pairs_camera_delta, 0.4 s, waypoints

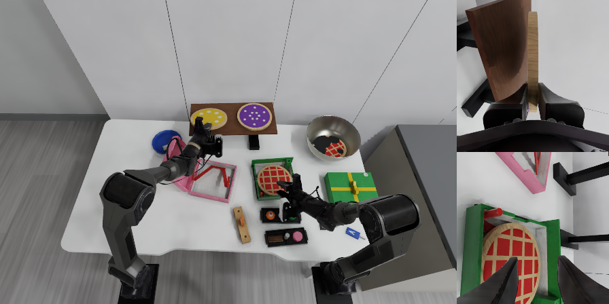R 186 129 965, -55 -31 77, -4 -92 -39, 32. L -71 -91 982, 31 -61 73, -2 -77 -64, 10. Camera 982, 0 -55 -84

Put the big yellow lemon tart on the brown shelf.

R: position x=+0 y=+0 z=+0 grip=+1 | L: position x=+2 y=+7 z=+9 rotation rx=-1.3 ry=-0.4 rz=+0.3 grip=-10
